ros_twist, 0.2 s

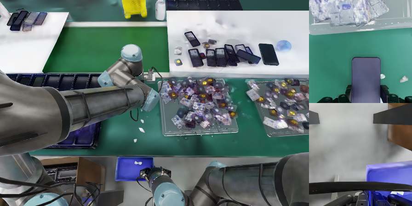R 146 7 -14, 34 16 -93, 0 99 17, 7. L 500 85 13, -5 0 -100, -100 1 5, 54. Camera 79 1 763, 46 0 -89, 0 -100 0

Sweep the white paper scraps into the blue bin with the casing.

right_twist: {linear: {x: 0.000, y: 0.000, z: 0.000}, angular: {x: 0.00, y: 0.00, z: 0.00}}
right_gripper: {position: 0.000}
left_twist: {linear: {x: -0.062, y: 0.000, z: -0.002}, angular: {x: 0.00, y: 0.00, z: 0.00}}
left_gripper: {position: 0.054}
